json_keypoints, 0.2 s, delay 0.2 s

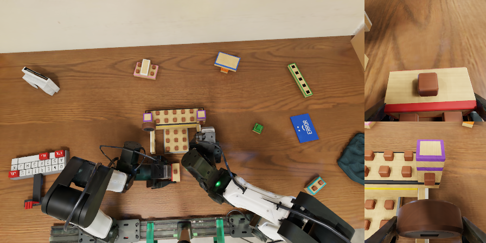R 289 -76 102, 85 0 -53, 0 -100 0, 51. L 188 36 15, 1 -88 -47, -100 1 -4, 63. Camera 48 -5 911, 35 0 -94, -4 -100 -1
{"right": {"points": [187.2, -76.4, 165.2, 288.9, -40.6, 101.7, 289.1, -111.6, 101.7]}, "left": {"points": [186.6, 141.5, 72.1, 146.3, 36.2, 13.7, 229.6, 35.6, 16.7]}}

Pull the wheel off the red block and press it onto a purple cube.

{"right": {"points": [187.2, -76.3, 165.2, 288.9, -60.3, 101.7, 289.1, -91.5, 101.7]}, "left": {"points": [183.7, 142.5, 71.1, 131.8, 37.3, 12.9, 236.5, 36.3, 15.7]}}
